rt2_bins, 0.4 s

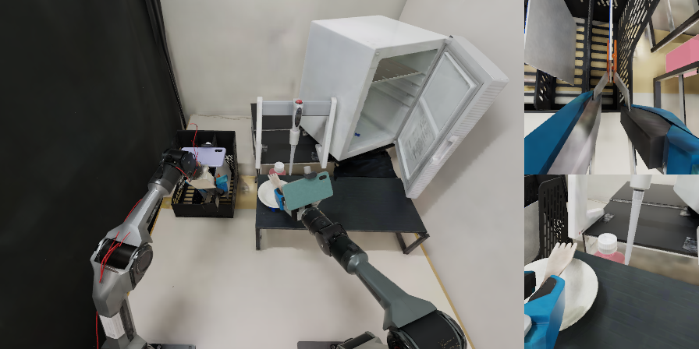R 445 -116 225, 88 31 -36, 33 -94 0, 13. L 496 131 182, 48 -21 -85, -1 -97 23, 37. Camera -98 -31 885, 69 -2 -72, -1 -100 2

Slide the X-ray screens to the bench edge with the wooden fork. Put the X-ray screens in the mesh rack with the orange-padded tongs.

0 128 129 121 127 131 127 255 129 129 120 126 129 128 255
